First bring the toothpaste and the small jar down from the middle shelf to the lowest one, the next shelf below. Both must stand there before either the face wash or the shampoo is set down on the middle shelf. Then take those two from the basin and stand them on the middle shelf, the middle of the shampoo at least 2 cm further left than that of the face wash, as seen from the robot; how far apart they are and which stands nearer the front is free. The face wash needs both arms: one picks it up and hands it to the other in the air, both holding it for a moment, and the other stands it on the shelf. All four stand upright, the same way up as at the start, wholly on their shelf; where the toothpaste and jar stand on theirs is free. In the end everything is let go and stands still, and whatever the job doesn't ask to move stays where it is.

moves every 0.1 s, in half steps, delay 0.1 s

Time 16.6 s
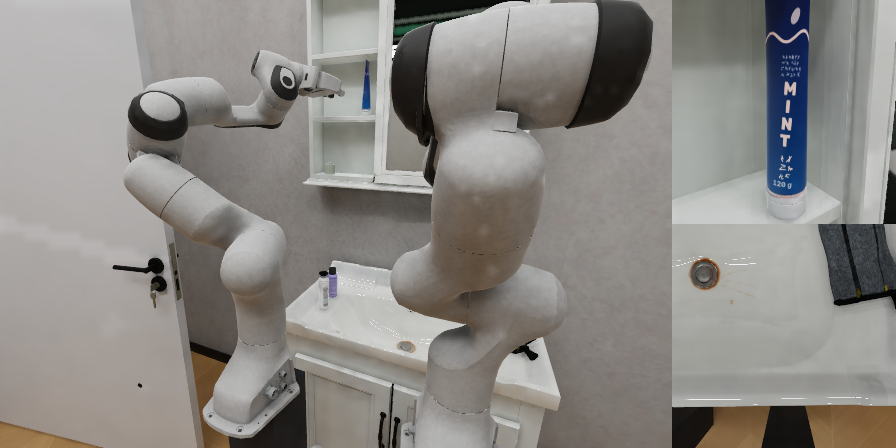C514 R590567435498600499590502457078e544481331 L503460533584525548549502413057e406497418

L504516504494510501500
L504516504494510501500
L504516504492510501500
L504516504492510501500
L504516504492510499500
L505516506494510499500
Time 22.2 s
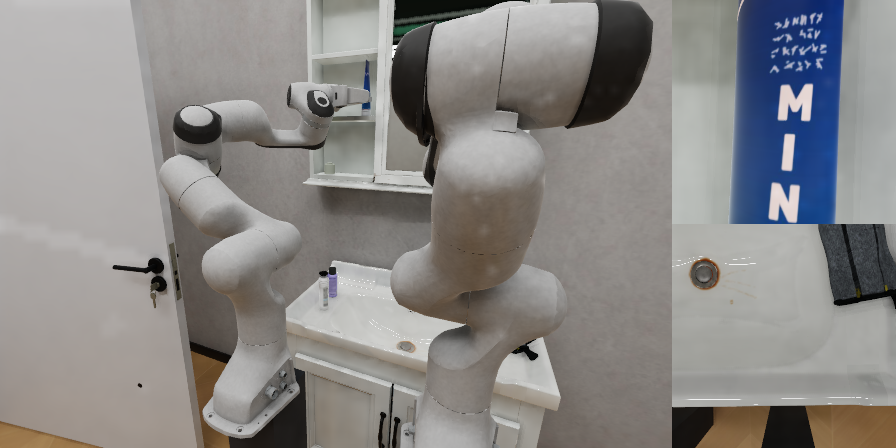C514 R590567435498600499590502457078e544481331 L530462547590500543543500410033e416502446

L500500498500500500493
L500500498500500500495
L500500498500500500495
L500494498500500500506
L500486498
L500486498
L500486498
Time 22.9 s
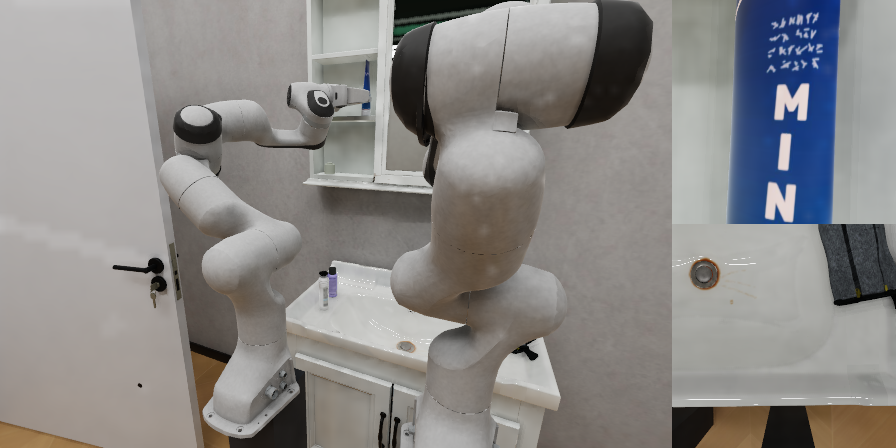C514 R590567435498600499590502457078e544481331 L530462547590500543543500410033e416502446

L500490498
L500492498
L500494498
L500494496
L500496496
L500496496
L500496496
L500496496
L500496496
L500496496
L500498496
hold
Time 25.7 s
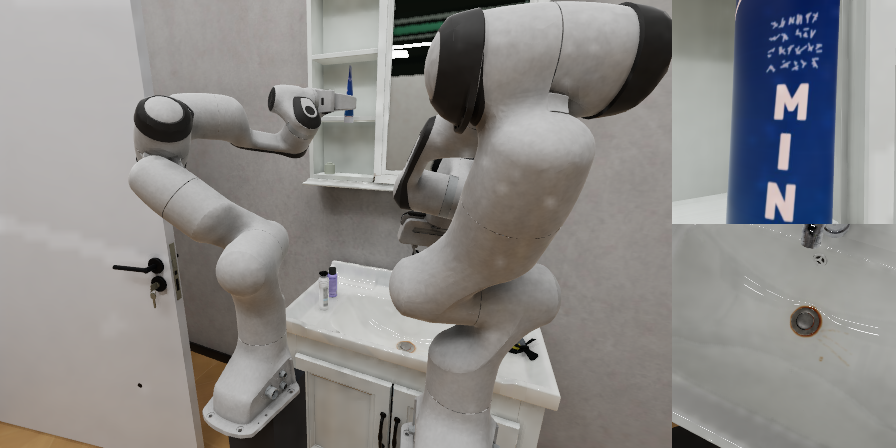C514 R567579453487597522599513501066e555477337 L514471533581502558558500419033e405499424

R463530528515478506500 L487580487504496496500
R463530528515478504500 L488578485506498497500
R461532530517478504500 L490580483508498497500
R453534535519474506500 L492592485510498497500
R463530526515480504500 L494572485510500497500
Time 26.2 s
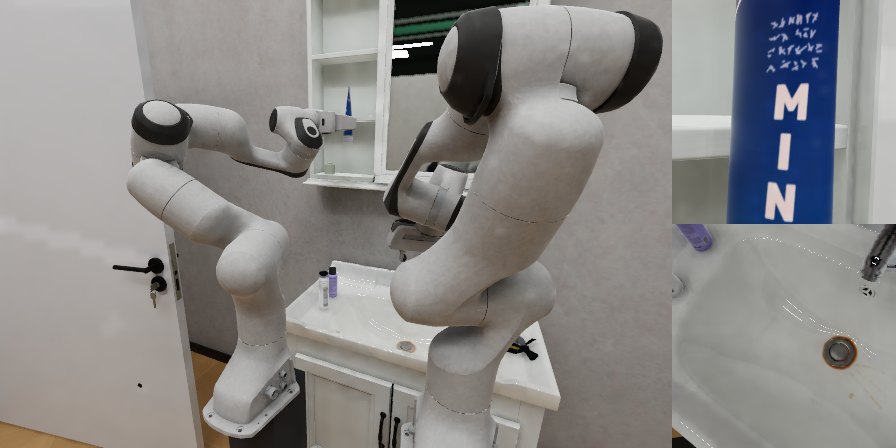C514 R558583458480594529597516517066e561476345 L513487533579504561561497421033e403502425

R469530525512482503500 L496574482510502497500
R471526527512482501500 L496576482510500497500
R467524532514480503500 L496586482510500497500
R475518527510486501500 L496568482510500497500
R475520531510484501500 L503568488510500495500
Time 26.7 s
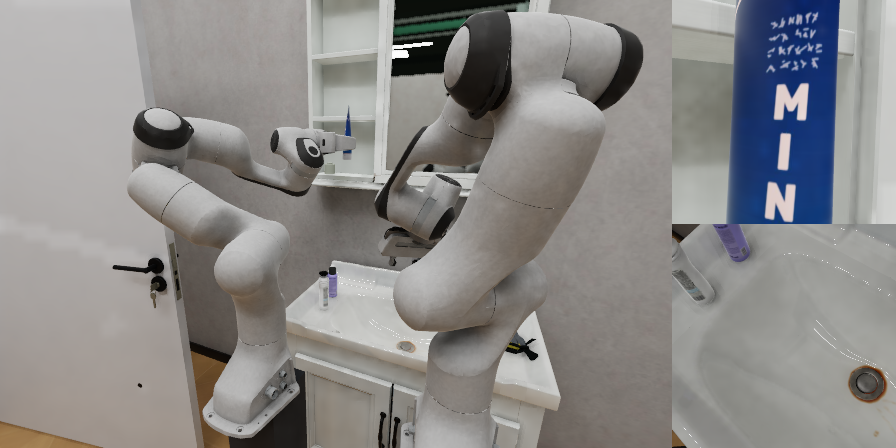C514 R551588462473590533594517530066e565475353 L513503533578505562562498421033e400506429

R473520533512484501500 L508570495510500495500
R473520533512484501500 L512570501510500495500
R470524535512482501500e483498566 L526552517510502495500
R468526536514482499500e473500569 L538528534510502495500
R466526540514480499500 L547508549510502495500
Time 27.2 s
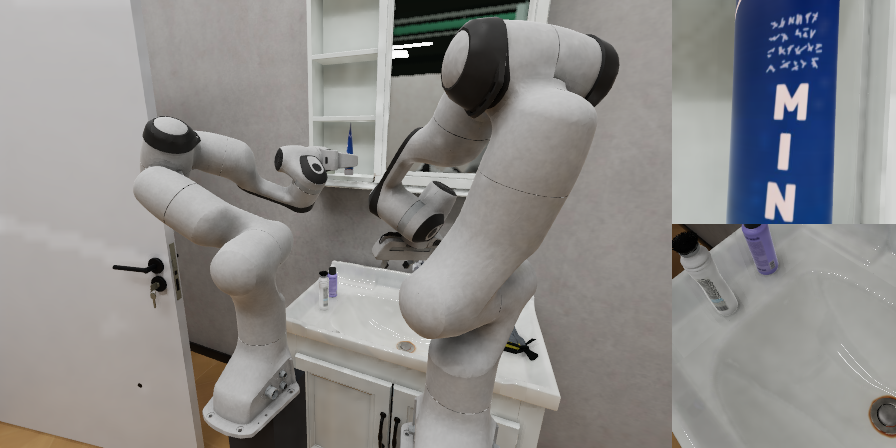C514 R545591466467587536590517541066e565474361 L515516535578505562562498422033e401510437

R466528542516480498500 L551496563510500495500
R464530544516478498500 L552492569512500497500
R463530546516476498500 L550492571510498497500
R455532549516474500500 L543500564510498499500
R449534552518472500500 L536508555510496499500
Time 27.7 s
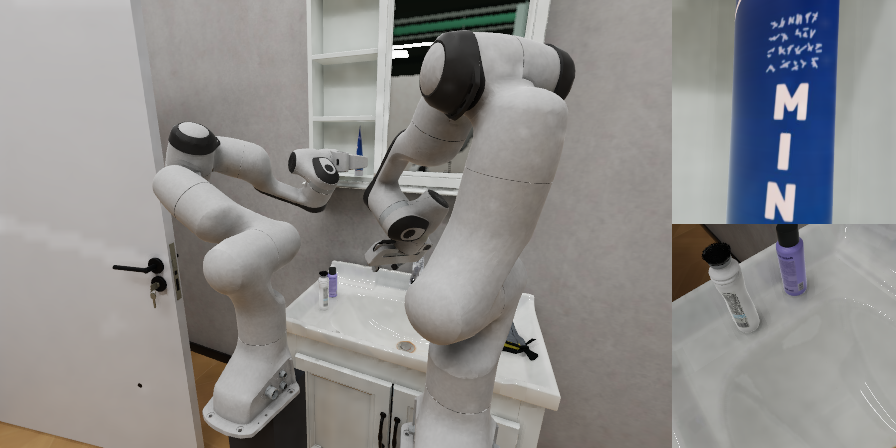C514 R538595471461583540583514553066e560475372 L525517546579503561561497421033e408513450

R442540558520468502500 L522508536510496501500
R438544561522466502500 L508506519510496501500
R455536551518474500500 L499502508510498501500
R459536549516476500500 L494502503508498501500
R460532544516478500500 L494502501508498501500
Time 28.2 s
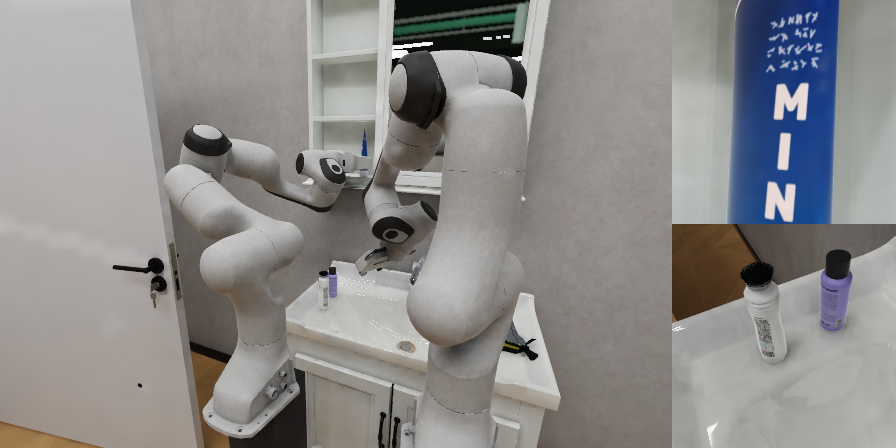C514 R528600478451577541572509569066e550477382 L529517551579503561561497421033e413514456

R460528540516478502500 L496502498508498501500
R468524536514482503500 L496502498508498501500
R471522531512486501500 L496502498508498501500
R475520527510488501500 L496502498508498501500
R476516525508490501500 L496502498508498501500
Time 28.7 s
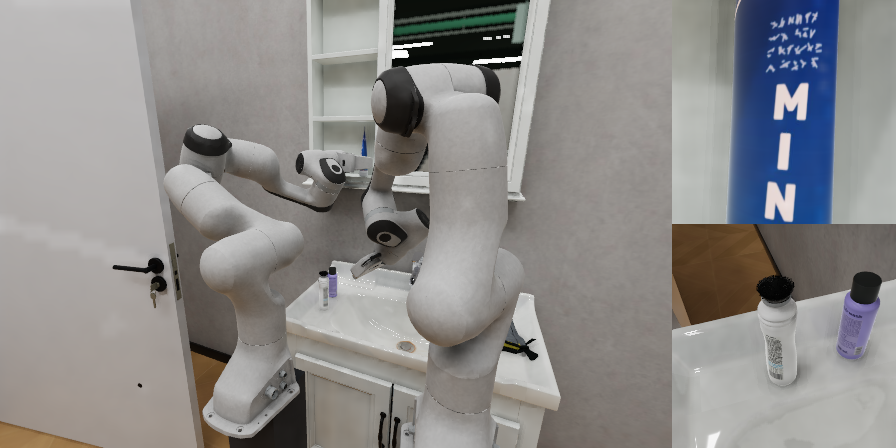C514 R522604483446574540563504577066e544480389 L529517551579503561561497421033e413514456

R476516521508490501500 L496502498508498499500
R478514520508490501500
R478514518508490501500 L502502496
R478514518508492501500 L504502496
R482512516506494501500 L504502496
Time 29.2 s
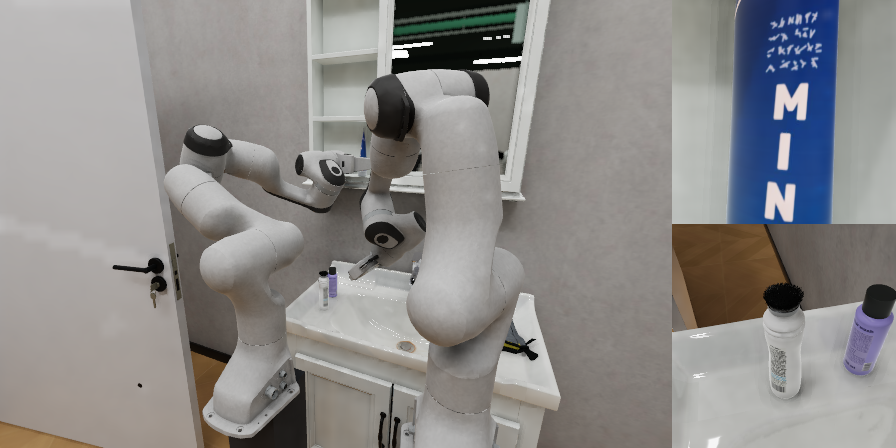C514 R519606486443572540558501581066e541482392 L528518552578501562562500422033e413514456

R487510511504496502500 L502502496
R491508509 L502502496
R493506507 L502502496
R493504507 L502502496
R493504507 L502502496
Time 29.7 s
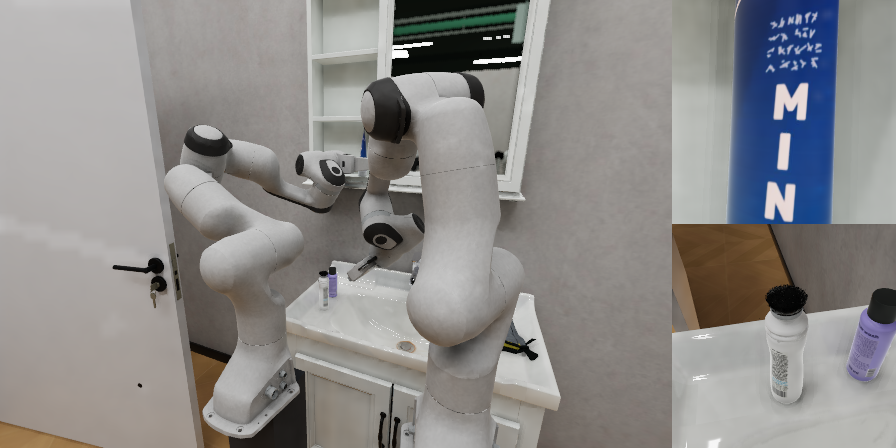C514 R518606486442571539557501582066e540483393 L529518552578501562562500422033e413514456

R495504507 L502502496
R497504506 L502502496
R496504504 L500502496
R496504504
R496504504
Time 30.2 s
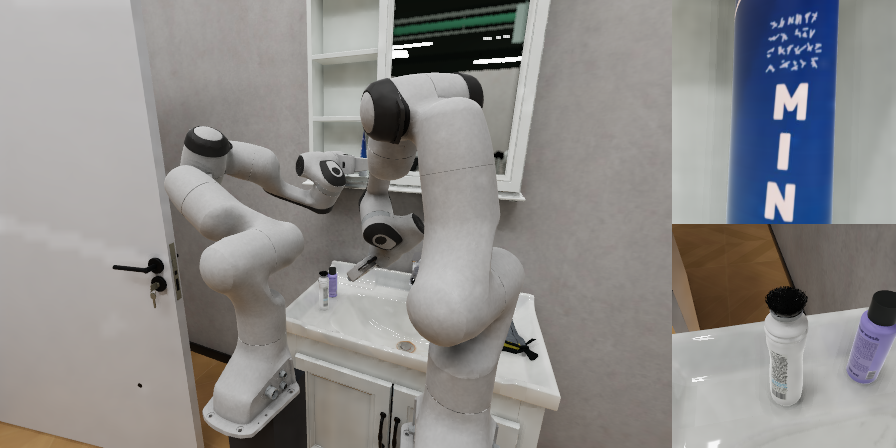C514 R518606487442571539557501582066e540483393 L529518552578500562562500422033e413515457

R496502504
R496502504
R496502504
R496502502
R498502502
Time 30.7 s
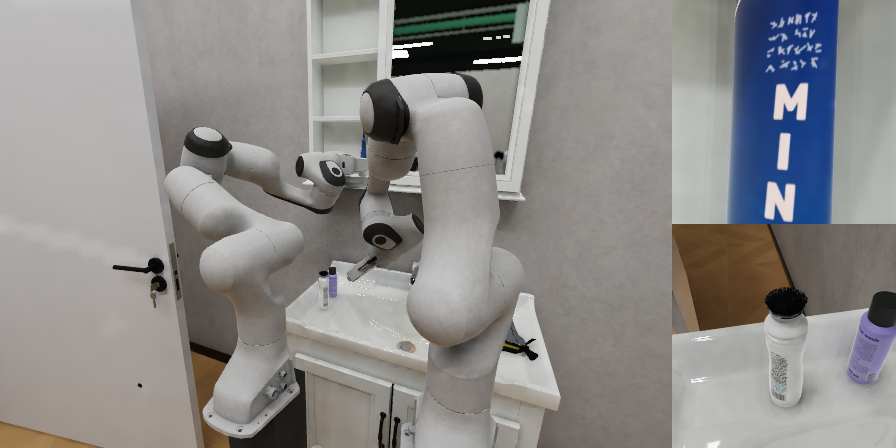C514 R518606487442571540557501582066e540483394 L529518552578500562562500422033e412516457

hold
hold
L500502498498500500523
L500502498498500500523
L500500498498500500515
L498498502
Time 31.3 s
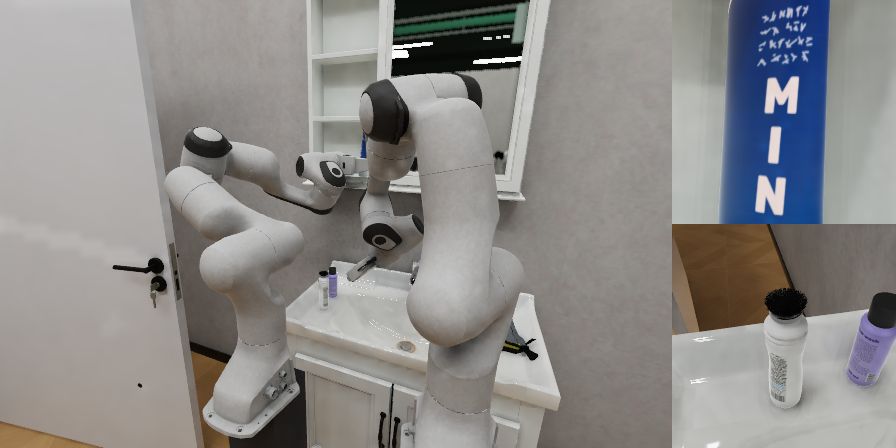C514 R517607487442571540557500582066e540483394 L529518551579500562562500421057e412516457

L496496504
L494496505
L494496505
L494496505
L472496487
L448496467
R487506509 L428496449
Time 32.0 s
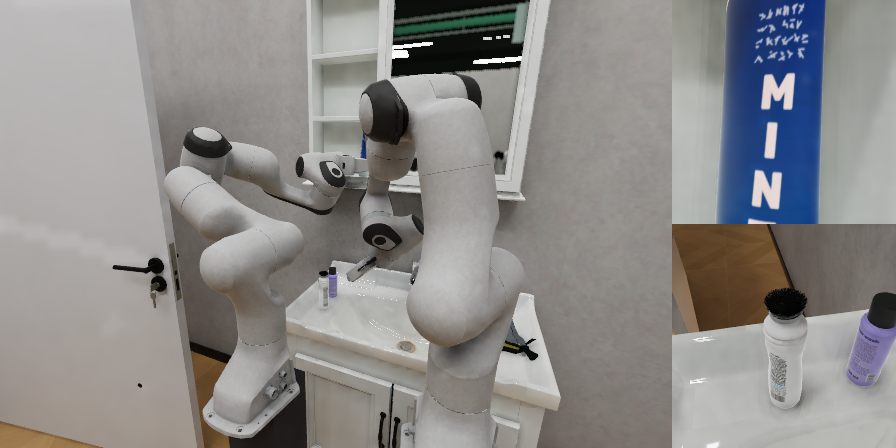C514 R517607487441571540557500582066e539483394 L528518550579500562562500421055e411516455

R474510519 L415496439
R463516526 L414498433
R468516521 L440500448
R459522527 L444496450494502503500
R451526535 L442490450492502505500
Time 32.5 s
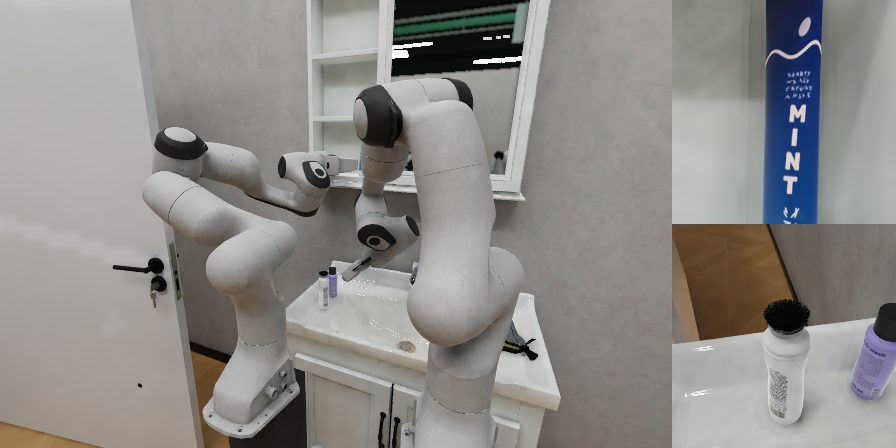C514 R513608490441570540556500583066e536485396 L514517541577499564564501423055e400516443

R440530545 L432484447491500507500
R453526535 L445490460490500505500
R452528537 L442486464487498507500
R450528541 L442482468485496508500
R443530548 L434472467483494508500
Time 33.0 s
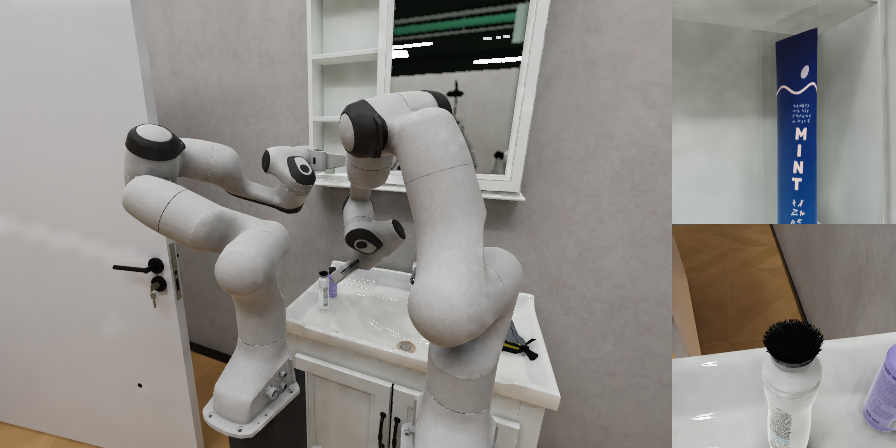C514 R503612496440570540555499584066e529491402 L502511533576501566565503424055e393514425

R454524539 L449484475483494508500
R456526537496504498500 L447484475481492508500
R461528534498506496500 L450486479479490510500
R463526534498506496500 L450484481479490510500
R467524532498506496500 L452488485479490510500
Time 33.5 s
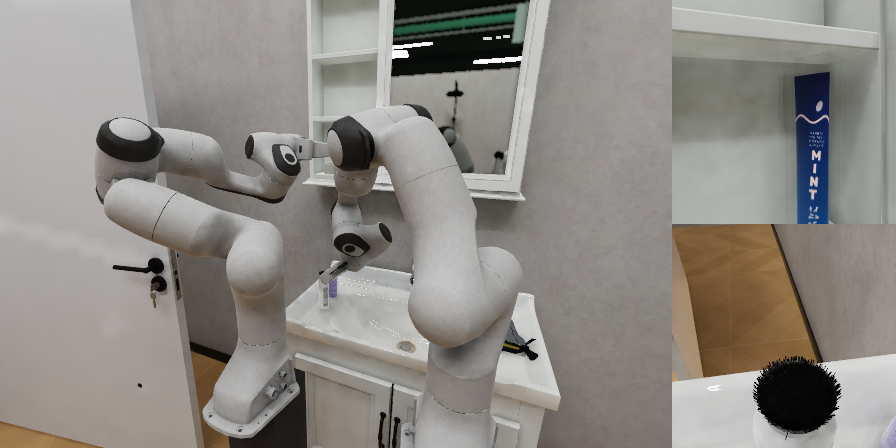C514 R494617502439569539554500584066e524496406 L490503527572506569569503427055e392512409

R478516524496506496500 L469502493481492508500
R486514520496508496500 L477506496481492506500
R490512517498508496500 L484508500480494504500
R491510513498508496500 L484508500480494504500
R493510511498506496500 L484508502482494504500
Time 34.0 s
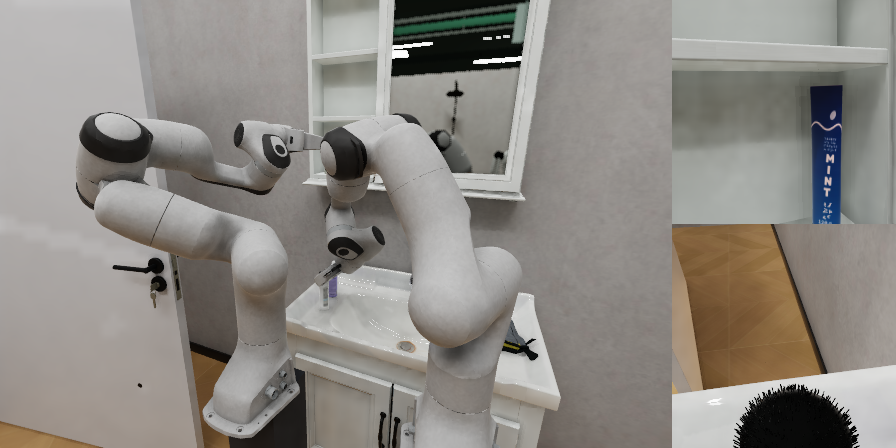C514 R490620505439569539554500584066e521500408 L484500524570509571571504430055e393510398

R495510509498506496500 L484508502482494504500
R495508509498506496500 L486510503482494504500
R495508509498506496500 L488508503482496504500
R495506509498506496500 L488508503482496504500
R497504508498506496500 L492510505482496502500
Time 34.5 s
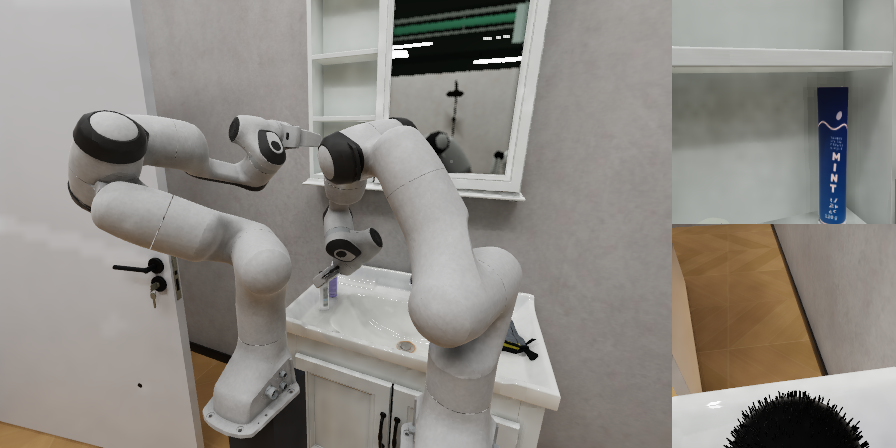C514 R489621506439569539554500584066e519502410 L481498523568512572572504431055e394509393

R499502506498506496500 L495510509484496502500
R501500506498506496500 L499512510484496500500
R502500504498506496500 L501514512484498500500
R502498504498506496500 L501516512484498500500
R502498504498506496500 L501516512484498500500
R502498504498506496500 L501514512486498499500
R502498502498506496500 L501514512486498499500
R502498502498506496500 L501514512486498499500
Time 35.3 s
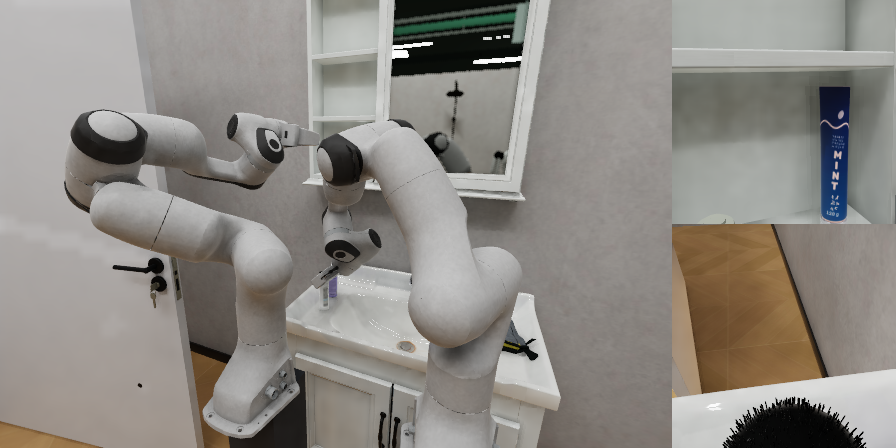C514 R488622507440569539554500584066e519503410 L480497522567513573573504432055e395509391

R502498502498506498500 L501514512486498499500
R502498502498506498500 L501514512486498499500
R502498502498504498500 L501512512488498501500
L499508510490498501500
L499502508494498503500
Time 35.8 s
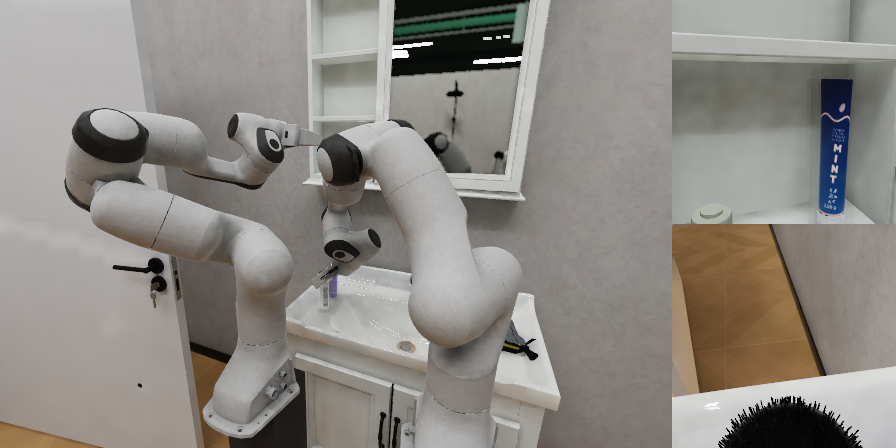C514 R488622507440569540555500583066e519503410 L480499523567516572573501432055e395508391

L501500506
hold
hold
hold
hold
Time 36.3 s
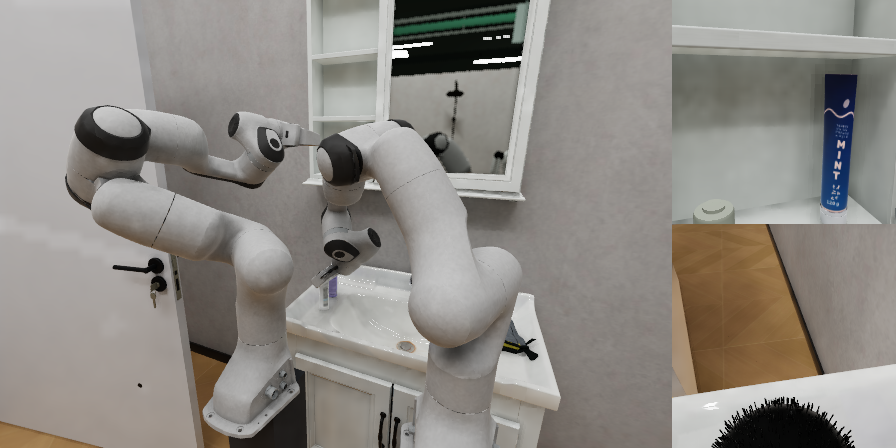C514 R488622507441570540556500583066e519503410 L480499523567517572573500432055e396507391

hold
hold
hold
hold
hold
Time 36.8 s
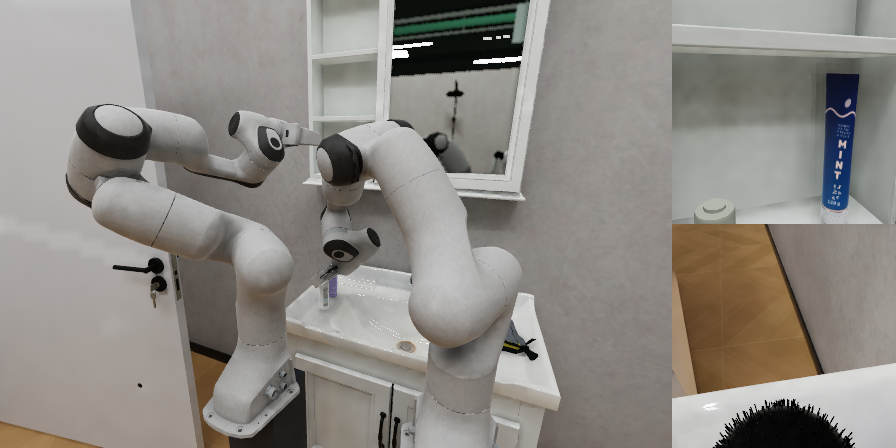C514 R488622507441570540557500582066e519503410 L480499523567518572574500432055e397506391

hold
R500500498498500500495
R500500498498500500495
R500500500500500500493
R500500500500500500493
R500498500500500500495
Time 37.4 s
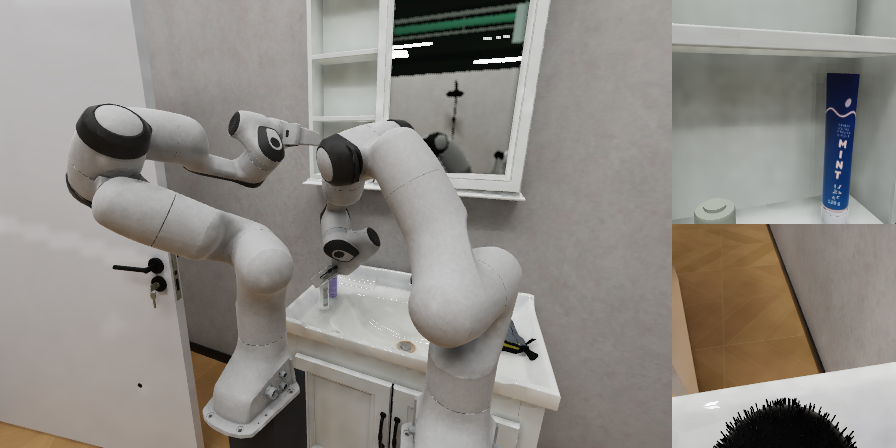C514 R488622507441571540557500583055e519503410 L480499524567518572574500432055e397506391

R500498500500500500493
R500498500500500500493
R500500500500500500493
R500500500500500500493
R500500500500500500495
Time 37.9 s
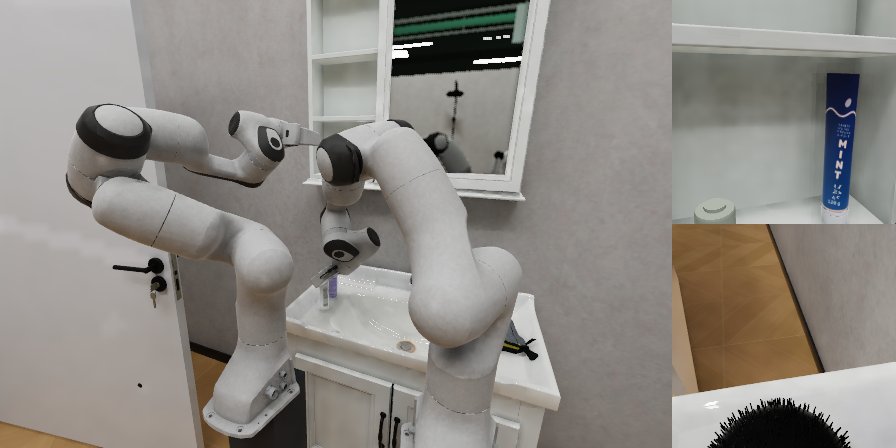C514 R488622507441571540557500582040e519503410 L480499524567518572574500432055e397506391

R500500500500500500495
R502476498500500500506
R506454497
R513426493
R521402488
